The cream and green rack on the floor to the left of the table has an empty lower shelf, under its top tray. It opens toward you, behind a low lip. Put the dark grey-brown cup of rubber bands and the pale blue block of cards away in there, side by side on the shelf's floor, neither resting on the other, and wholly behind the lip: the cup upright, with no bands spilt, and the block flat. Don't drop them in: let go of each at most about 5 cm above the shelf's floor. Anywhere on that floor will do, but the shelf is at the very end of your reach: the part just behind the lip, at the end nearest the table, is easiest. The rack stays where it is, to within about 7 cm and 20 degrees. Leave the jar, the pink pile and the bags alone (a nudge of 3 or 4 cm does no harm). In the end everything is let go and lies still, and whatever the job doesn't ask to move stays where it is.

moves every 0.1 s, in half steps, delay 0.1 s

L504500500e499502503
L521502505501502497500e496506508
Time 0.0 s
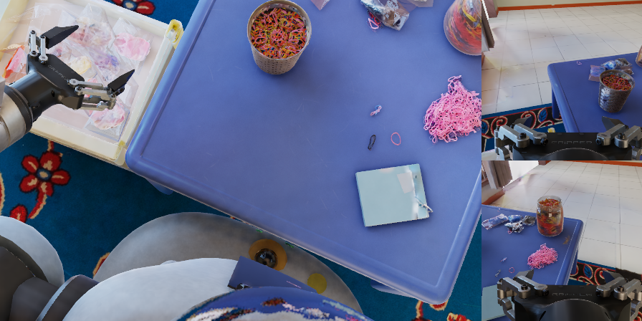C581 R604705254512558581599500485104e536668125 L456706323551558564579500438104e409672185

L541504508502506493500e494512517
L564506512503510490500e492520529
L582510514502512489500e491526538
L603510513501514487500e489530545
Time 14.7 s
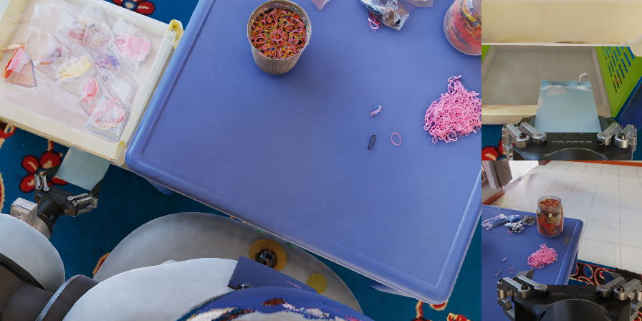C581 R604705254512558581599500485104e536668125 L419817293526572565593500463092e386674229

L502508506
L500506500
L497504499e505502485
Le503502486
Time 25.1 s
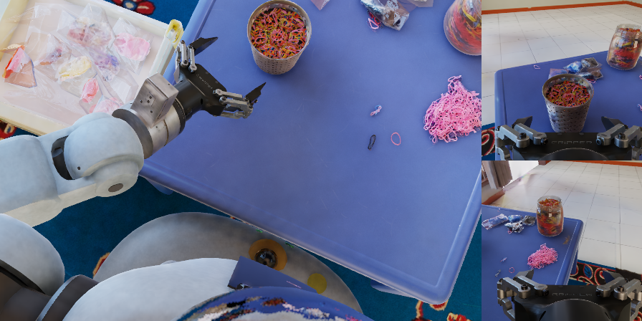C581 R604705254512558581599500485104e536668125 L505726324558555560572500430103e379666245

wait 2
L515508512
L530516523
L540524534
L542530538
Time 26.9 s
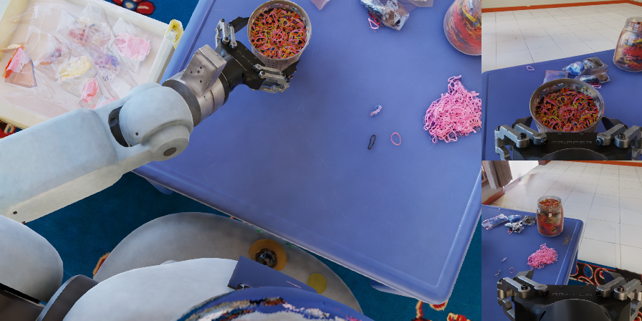C581 R604705254512558581599500485104e536668125 L520737338558555560572500430103e394682253

L507508506e501498515
L502504506
L499502503
L498500501
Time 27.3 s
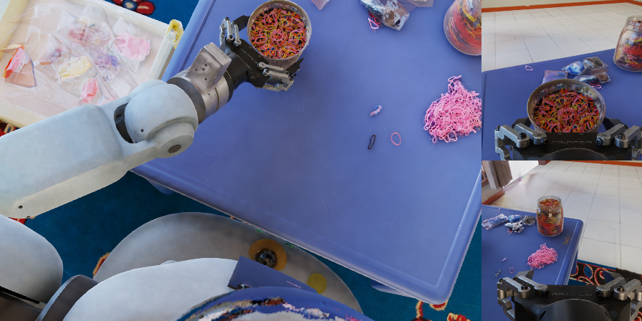C581 R604705254512558581599500485104e536668125 L521738338558555560571500430103e395682255

hold
L498500501502500499460
L498500501502500499460
L497502499500500500460
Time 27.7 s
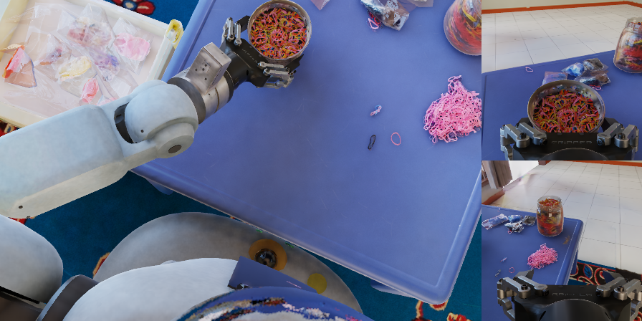C581 R604705254512558581599500485104e536668125 L521737339559554560572500430091e395682255

L497504499498500501460
L497502499500500500460
L497502499500500500460
L494486496
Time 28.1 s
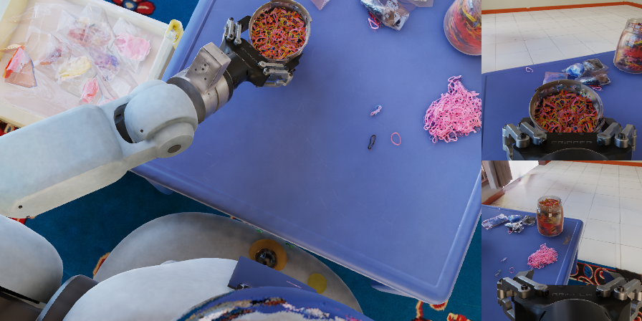C581 R604705254512558581599500485104e536668125 L521737339559554560572500430091e394681255

L491468493
L485458488
L484450487
L490468491
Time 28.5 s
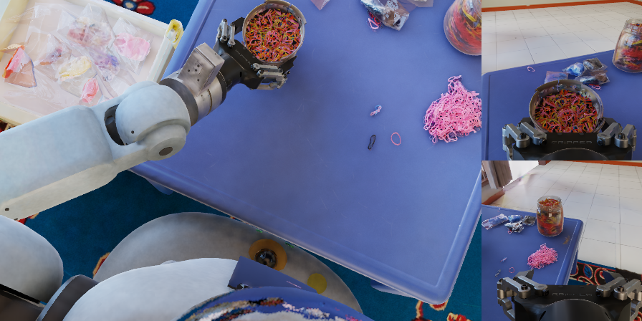C581 R604705254512558581599500485104e536668125 L517733336558556559572500430091e392679254

L501480497e491490505
L505488502e497496510
L507488502
L508486504
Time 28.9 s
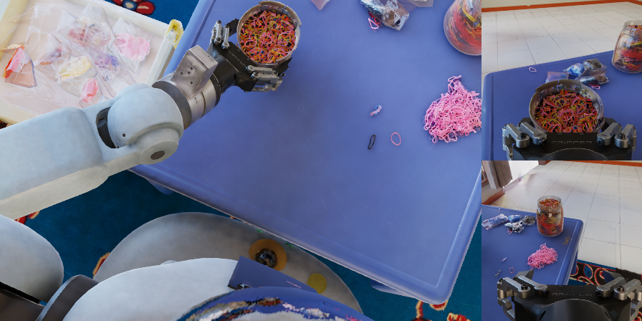C581 R604705254512558581599500485104e536668125 L516732335558556559572500430091e390677254

L506486504
L505490502
L503494503
L501496502
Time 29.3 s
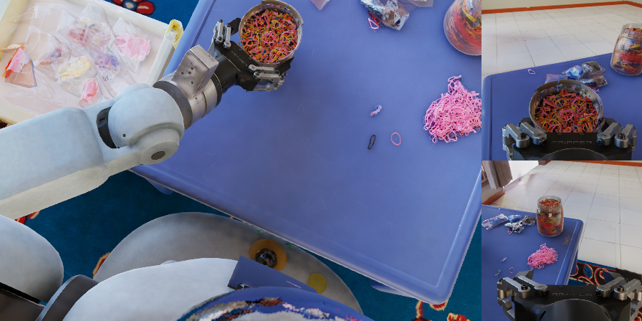C581 R604705254512558581599500485104e536668125 L517731335559555560571500430091e390677255

hold
hold
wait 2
L479500491500498500490
L459500481500494500490
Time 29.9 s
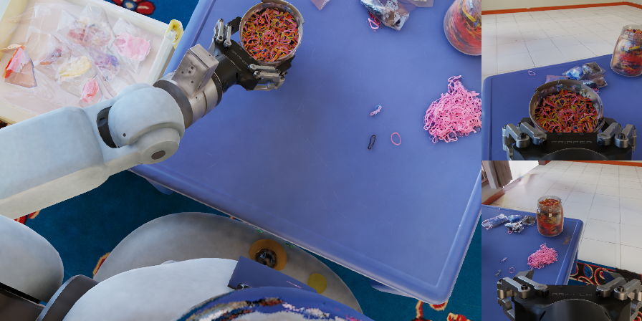C581 R604705254512558581599500485104e536668125 L516730335559554560572500431091e388675254

L441504468498492501490
L437504464498492501490
L435504462499492503490
L435504462500492500490
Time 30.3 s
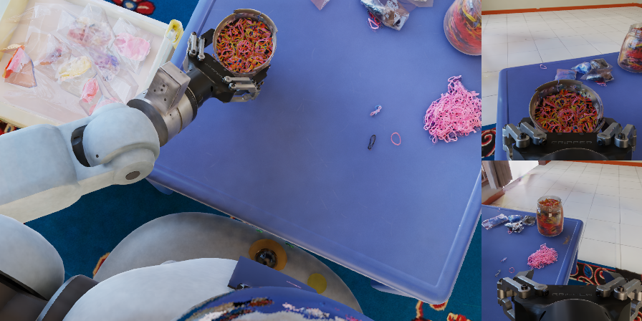C581 R604705254512558581599500485104e536668125 L504730330554554564576500435091e380666249

L435502462500494500490
L432506461499494503490
L433502463498492501490
L434504461498492501490
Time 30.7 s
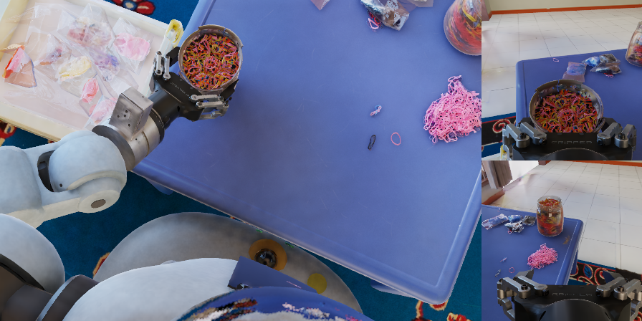C581 R604705254512558581599500485104e536668125 L490730323551554567580500440091e373654246

L433506463499492503490
L435506462499492503490
L435504462498492501490
L434504461498492501490
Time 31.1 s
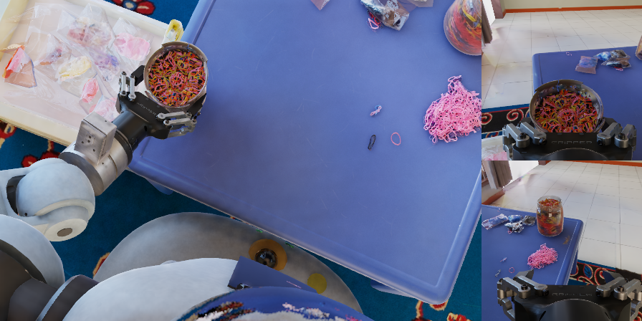C581 R604705254512558581599500485104e536668125 L477730317546554570584499445091e368641247

L432506461499492503490
L432506461499494503490
L434506461498494501490e496438536
L432506461498494501490
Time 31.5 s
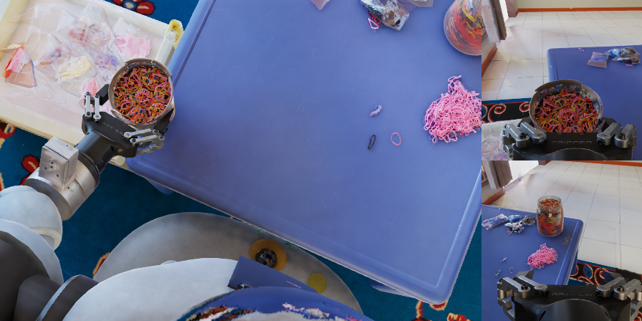C581 R604705254512558581599500485104e536668125 L464730310542553573587499450091e366628252

L430508460497492503490
L430508460497492503490
L432508461499494503490e498466494
L430510462499494503490e492470462
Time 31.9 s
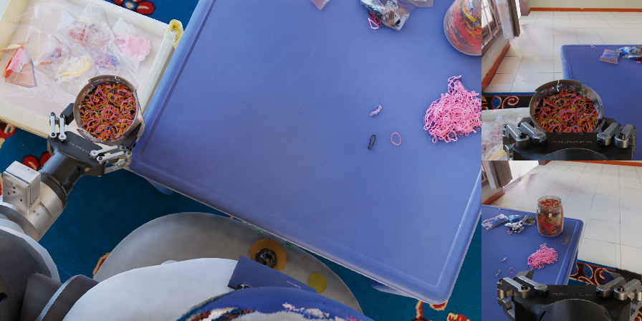C581 R604705254512558581599500485104e536668125 L452730303539554575589499455091e366619257

L424508462499490503490
L427506463499492503490
L427508463499492503490e492468422
L425510464499492503490e492470398
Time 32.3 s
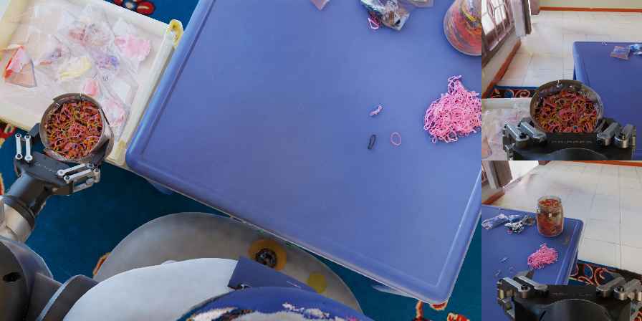C581 R604705254512558581599500485104e536668125 L439730297535554577592498460091e365614249

L422516467500490504490
L428522471500492504490
L434534471499492503490e503504427
L434544471499492503490e504514409
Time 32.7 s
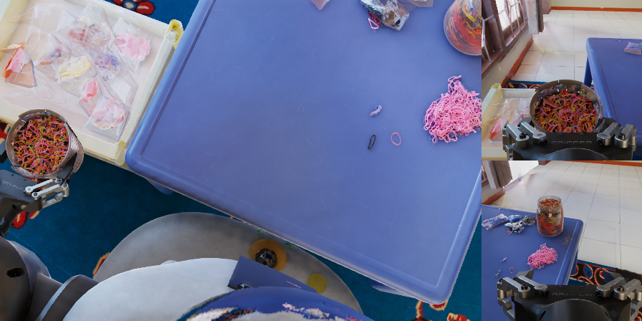C581 R604705254512558581599500485104e536668125 L426734291530554578594499465091e364612235

L438554483501492502490
L451562488501494502490
L460570491e513554431
L466572494498496501490e520558416
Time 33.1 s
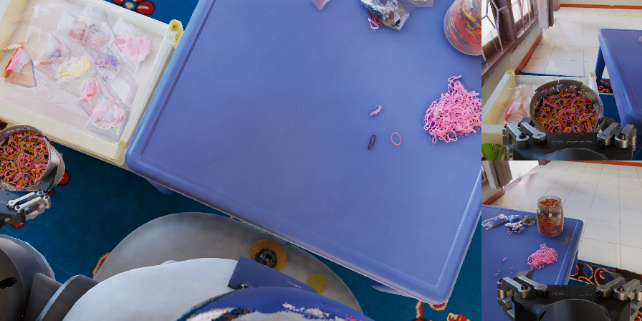C581 R604705254512558581599500485104e536668125 L417745288527554580595499469091e366620223

L463572499499492503490
L470572500
L477576496500496500490e532572441
L475578496e541576432
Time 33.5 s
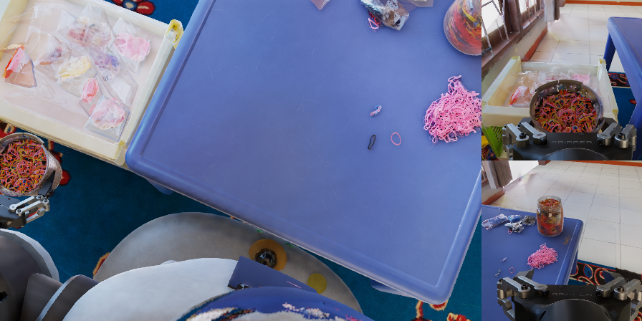C581 R604705254512558581599500485104e536668125 L412759288524555580596499472091e370632211

L475576501501494502490
L477576506501494504490
L486578503498494501490e546576464
L489578498e553576459
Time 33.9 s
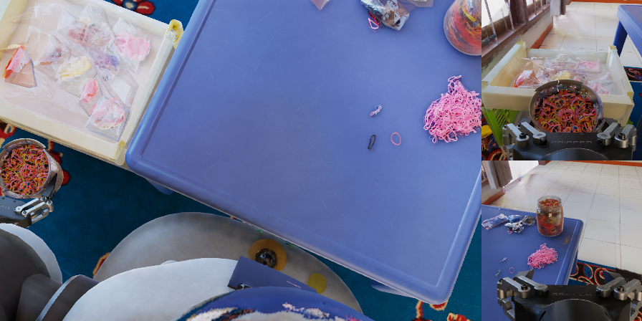C581 R604705254512558581599500485104e536668125 L409774288521555581597499475091e377647203

L480576503501494502490
L479576506501494504490
L485578501
L490580495498496501490e559574491
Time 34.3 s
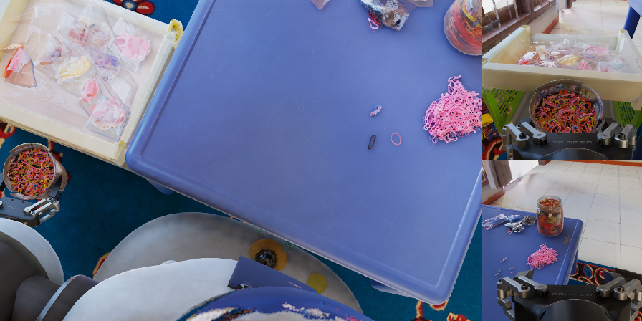C581 R604705254512558581599500485104e536668125 L406788290518554582598500478091e387661200

L485580499e567576490
L482578503498492501490
L482548504
L493540509
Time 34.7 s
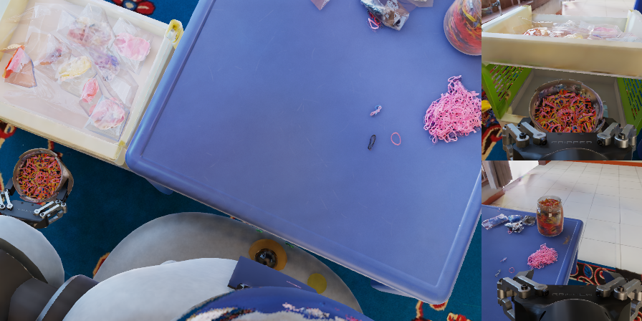C581 R604705254512558581599500485104e536668125 L404800291516554582598500481091e397674200

L496546508498496501490e545546511
L498548511e551550511
L496528506
L493518509
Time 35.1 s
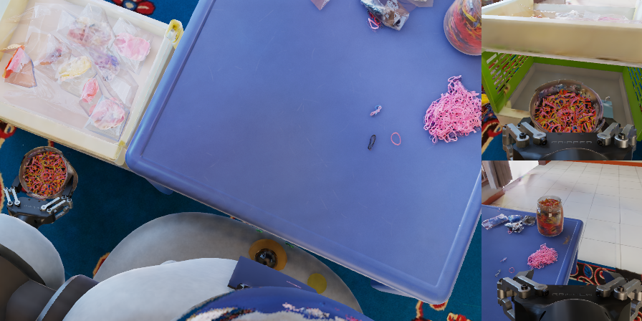C581 R604705254512558581599500485104e536668125 L404807293514555583599500483091e403681203

L499518513500498500490
L504518516e524522508
L504514511e525518504
L498514507498496501490
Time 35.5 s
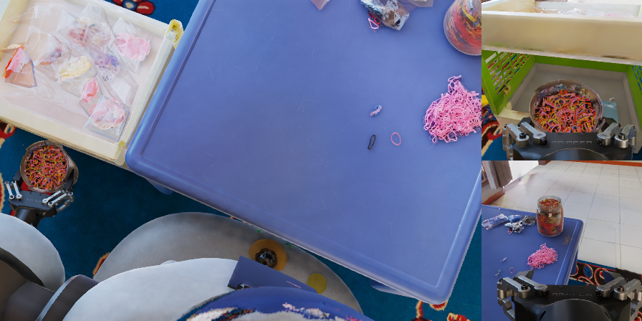C581 R604705254512558581599500485104e536668125 L405810296514554583599500484091e406684205

L498512507
L503510507
L502512506
L501512504499498498490
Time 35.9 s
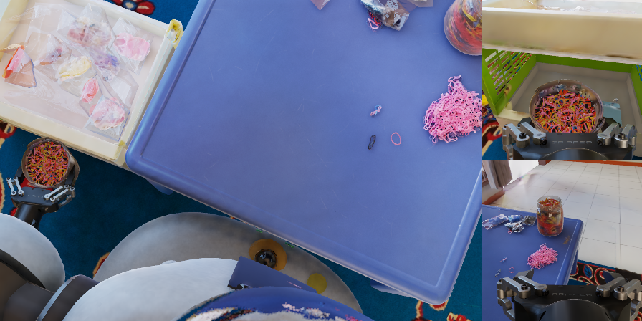C581 R604705254512558581599500485104e536668125 L404811298512554583599500485091e408686206

L502508499e515508499
L502506495e511504496
L498504494
L500504496
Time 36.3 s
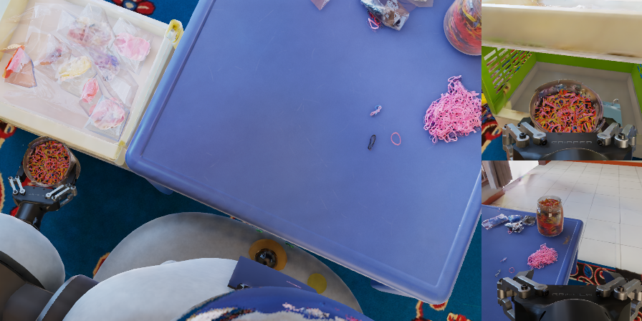C581 R604705254512558581599500485104e536668125 L404812299512554583599500486091e409687206

L501504497
L501504497
hold
hold
hold
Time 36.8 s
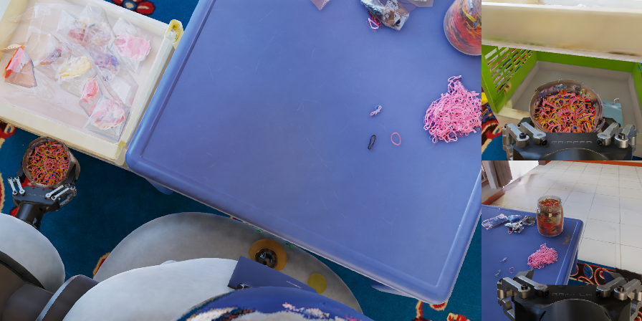C581 R604705254512558581599500485104e536668125 L404812298512555583599500486091e410687207

hold
L504502518
L508506538498498501490
L511506558501494502490
L513502570503494501490
L516504573
